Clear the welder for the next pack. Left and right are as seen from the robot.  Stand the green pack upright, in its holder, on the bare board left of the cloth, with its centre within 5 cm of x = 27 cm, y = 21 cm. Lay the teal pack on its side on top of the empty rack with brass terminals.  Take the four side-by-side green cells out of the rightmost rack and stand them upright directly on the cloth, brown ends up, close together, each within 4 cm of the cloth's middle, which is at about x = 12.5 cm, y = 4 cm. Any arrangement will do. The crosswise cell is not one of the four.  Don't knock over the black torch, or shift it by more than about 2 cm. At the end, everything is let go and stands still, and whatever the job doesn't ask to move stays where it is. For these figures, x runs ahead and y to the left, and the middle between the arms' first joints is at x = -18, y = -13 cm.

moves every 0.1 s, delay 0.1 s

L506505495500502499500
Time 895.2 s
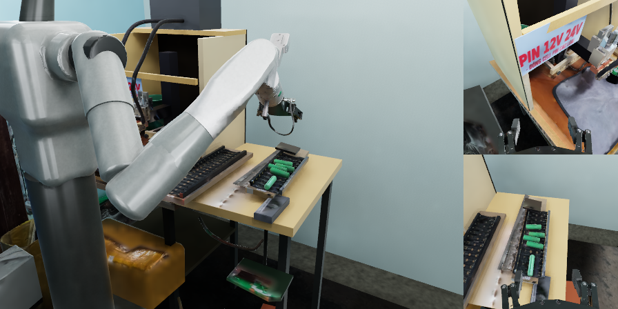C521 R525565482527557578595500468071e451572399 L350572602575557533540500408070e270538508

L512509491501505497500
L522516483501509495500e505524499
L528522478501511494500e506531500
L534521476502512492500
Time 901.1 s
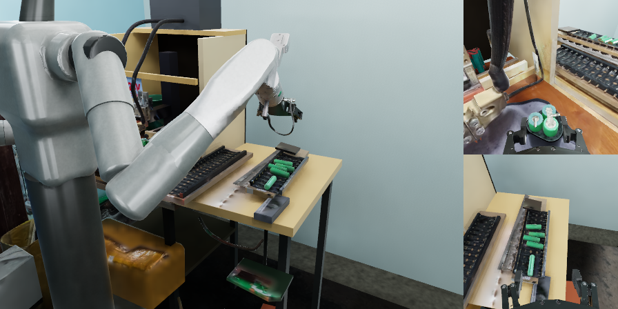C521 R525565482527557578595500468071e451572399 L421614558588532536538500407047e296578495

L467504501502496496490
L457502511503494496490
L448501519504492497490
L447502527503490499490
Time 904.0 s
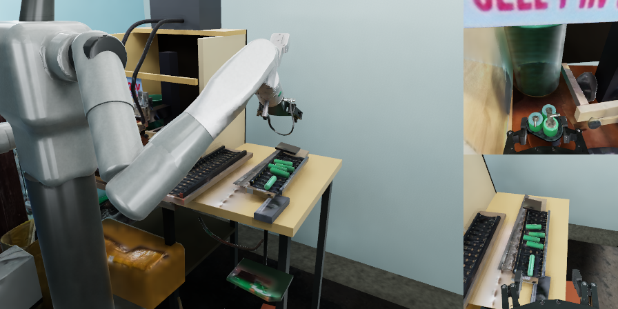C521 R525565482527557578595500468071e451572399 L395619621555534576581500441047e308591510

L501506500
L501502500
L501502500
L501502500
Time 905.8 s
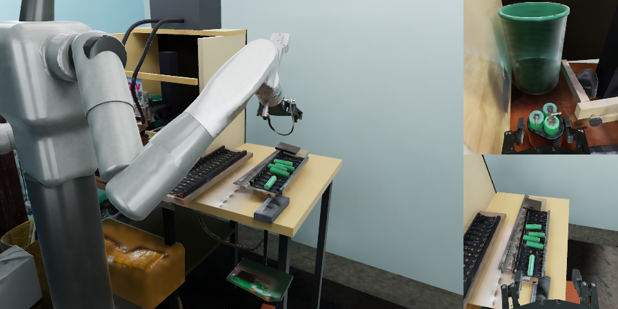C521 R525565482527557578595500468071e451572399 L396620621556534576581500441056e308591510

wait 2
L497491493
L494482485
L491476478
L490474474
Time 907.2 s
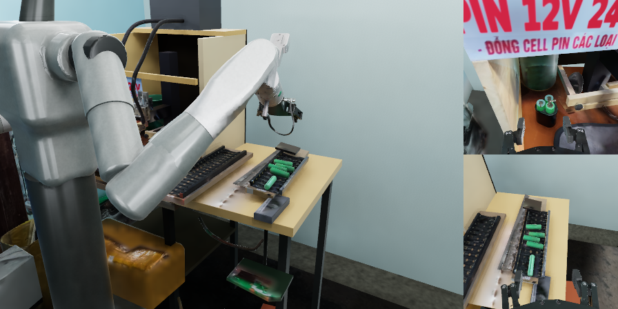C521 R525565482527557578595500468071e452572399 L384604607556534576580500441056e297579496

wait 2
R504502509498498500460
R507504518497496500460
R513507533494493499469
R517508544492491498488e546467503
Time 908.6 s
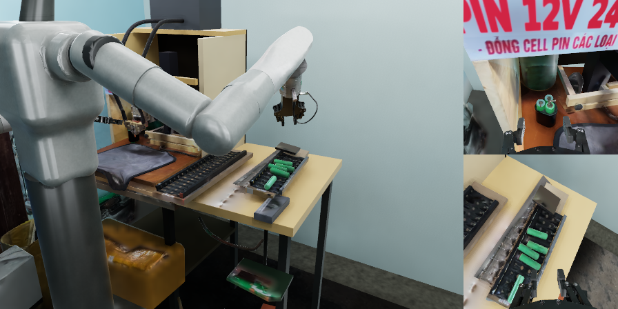C521 R538581523510582557598483507029e489548422 L384604607556534576580500441056e297579496

R503511544488484490500e520486548
R501516544487482488500e517483551
R500519541486479487500
R498521538486477487500
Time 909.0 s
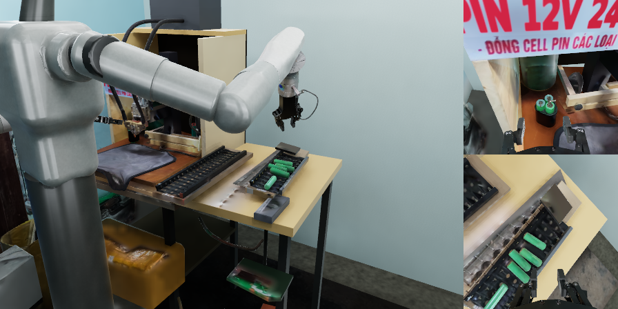C521 R539589536511589544590473533029e495544438 L384604607556534576580500441056e297579496

R495523533485476487500
R493524529484475487500
R493522523483473487500e499483542
R492521519482472488500e497481541
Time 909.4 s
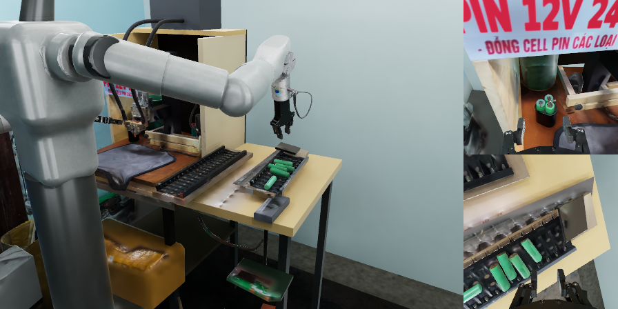C521 R536600547515595527566470569029e495541456 L384604607556534576580500441056e297579496

R494513512480474490500
R492509507479477493500
R491506503481484497500
R492507499482490499500
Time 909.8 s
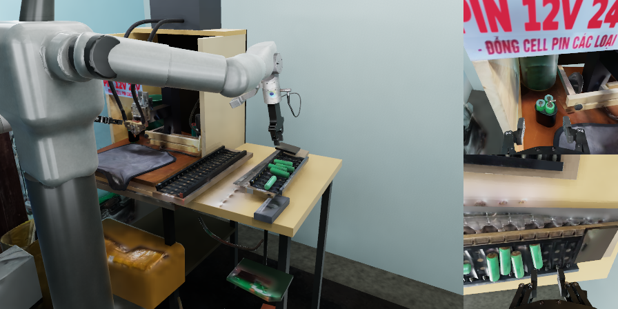C521 R532607548517599502536492593029e492534473 L384604607556534576580500441056e297579496

R499511497487495499500
R504516498492497498500
R503520498497499500500
R502521499500500500500
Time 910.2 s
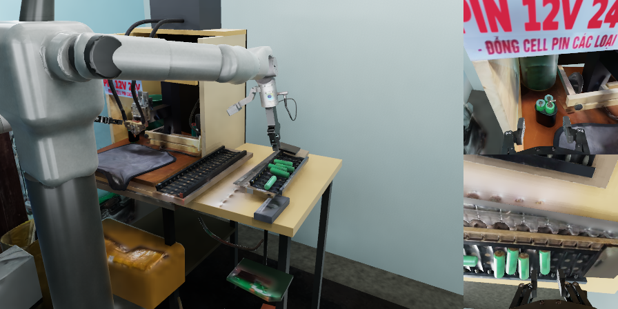C521 R533612548518598493532501595029e489532481 L384604607556534576580500441056e297579496

R502512499e500498501
R500505499e500495501
R502498500
R501498501
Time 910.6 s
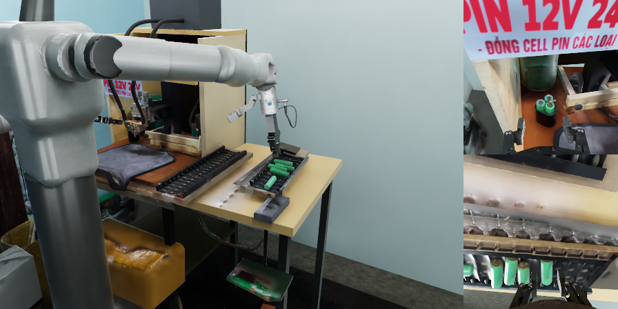C521 R533615547518598493533500594029e488532482 L384604607556534576580500441056e297579496

hold
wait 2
R504506498500499497500
R507512496499498495500
R506517495498498498500
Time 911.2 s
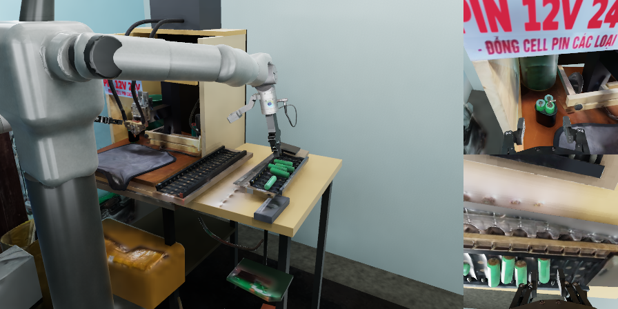C521 R535617548522597494531499595029e488533482 L384604607556534576580500441056e297579496

R504519496
R502517498
R501515498
R500509499
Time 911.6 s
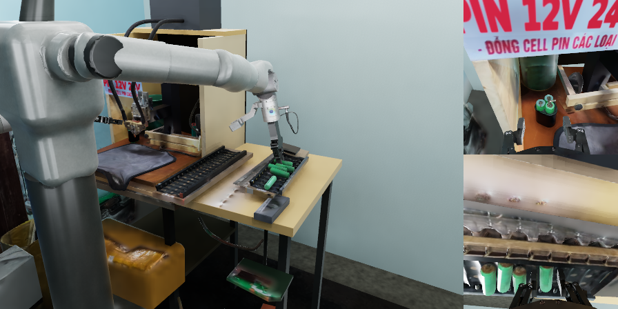C521 R537622547522597493531500595029e486535484 L384604607556534576580500441056e297579496

R499504499e499497502
R499502499e501496501
R502499499
hold
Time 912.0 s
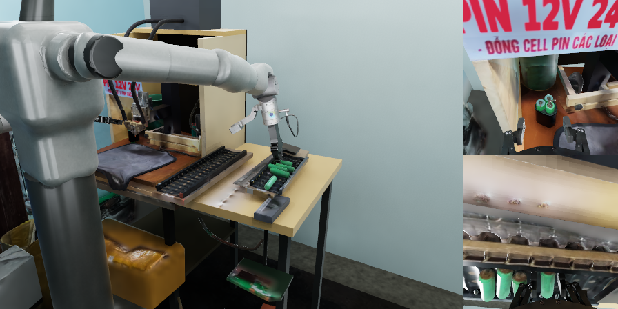C521 R536624546522597493530500595029e486536485 L384604607556534576580500441056e297579496

hold
hold
hold
R499500500500500500472
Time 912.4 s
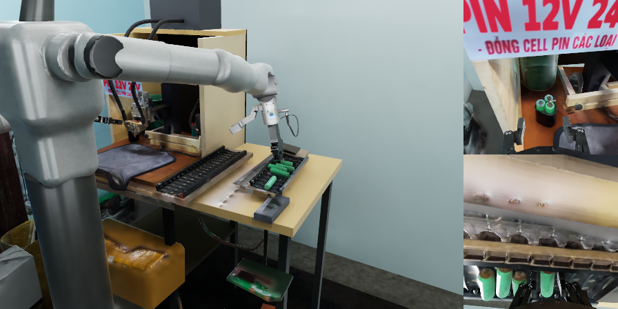C521 R536624546522597493530500595023e486535485 L384604607556534576580500441056e297579496

R499500500500500500472
R500500500500500500483
R500500500500500500483
R500500500500501500483
R500493500
R500487500
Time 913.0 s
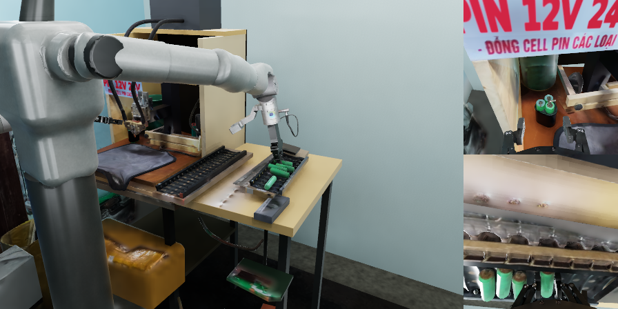C521 R536623546522597492531501595018e487535483 L384604607556534576580500441056e297579496

R497482503504500501490
R493480505507501502490
R481483507511502506490
R472486509514503509490
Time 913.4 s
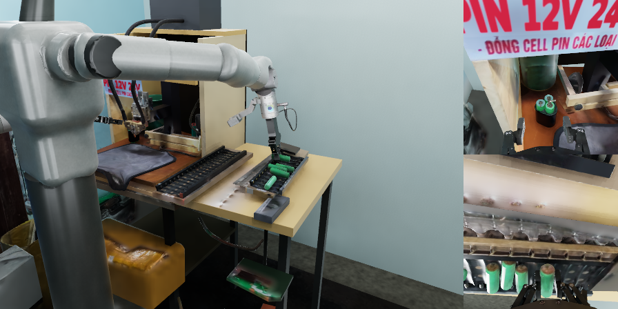C521 R532617548518598500532494594018e491531477 L384604607556534576580500441056e297579496

R461489508516505512490e517490462
R453491507517506513490e515494460
R451492504516506513490
R448493503515506515490
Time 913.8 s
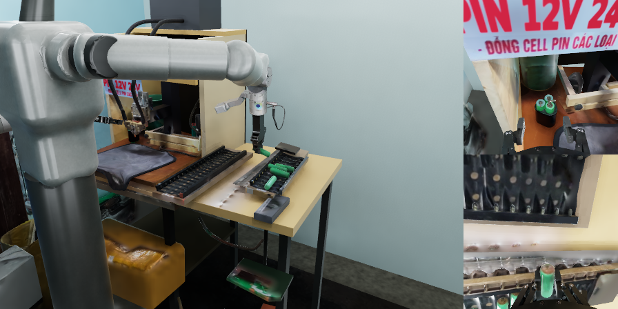C521 R513613553501597523542478588018e496529463 L384604607556534576580500441056e297579496

R448496502513505514490
R450497501513505513490
R449497501512506513490
R450498499511506514490
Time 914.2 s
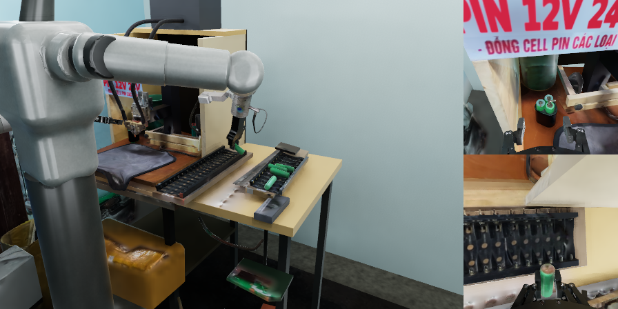C521 R490610555484588544555471578018e497535449 L384604607556534576580500441056e297579496

R448498500511506514490e496524474
R448500499511506513490e494527475
R444501498510506514490
R444502497509506514490
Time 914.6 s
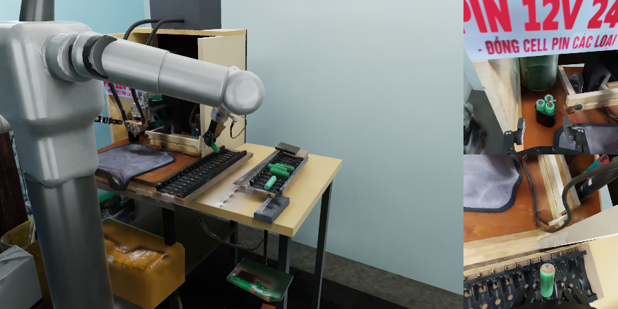C521 R469608557473575560568470567018e495543440 L384604607556534576580500441056e297579496

R444501498510507514490
R441502497510508514490
R439503496509508515490
R437502496508507515490e482535489
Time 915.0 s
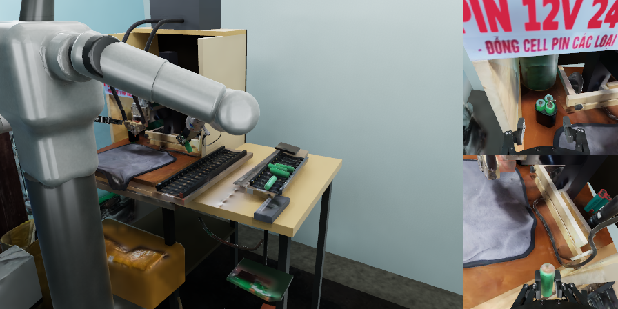C521 R449608557469561573579474556018e491552435 L384604607556534576580500441056e297579496

R437501497508507515490e478539491
R435501497508508516490
R436502499507508516490
R438501501507508515490
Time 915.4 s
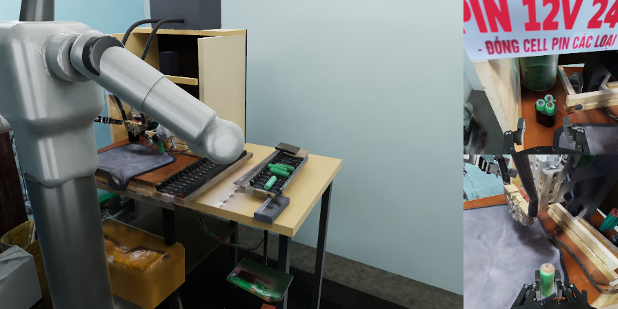C521 R427607558468545583589484543018e483565434 L384604607556534576580500441056e297579496

R443502505506508514490
R446502508505507513490
R455506515504506510490e460536512
R460509520503505509490e459533514
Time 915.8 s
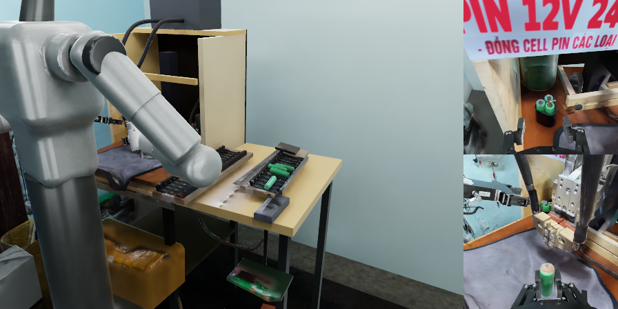C521 R407608562471533590595495532018e471578438 L384604607556534576580500441056e297579496

R473513524502504507490
R481515525501502504490
R490515521
R493511516
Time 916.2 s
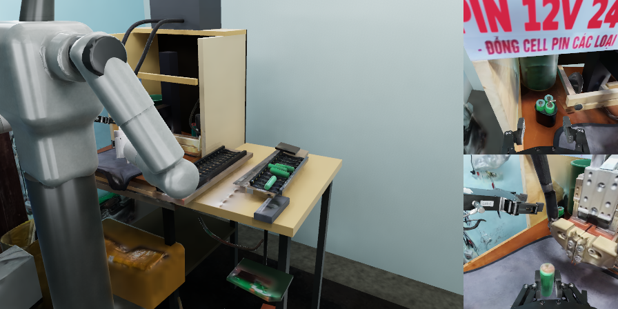C521 R399614571472530591596502528018e461586444 L384604607556534576580500441056e297579496

R497505509
R499501504
hold
hold
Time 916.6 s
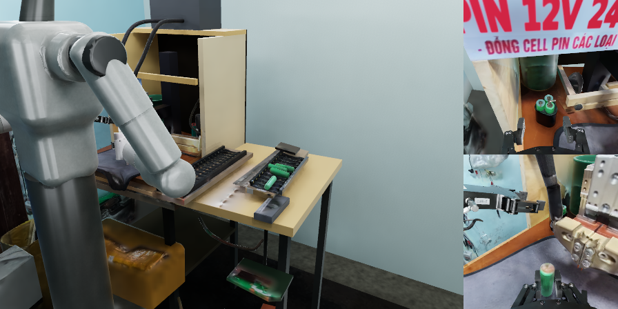C521 R398615573472530591596502528018e459587446 L384604607556534576580500441056e297579496

hold
R499503502
R498507503
R498509502
R498509502
R499506501
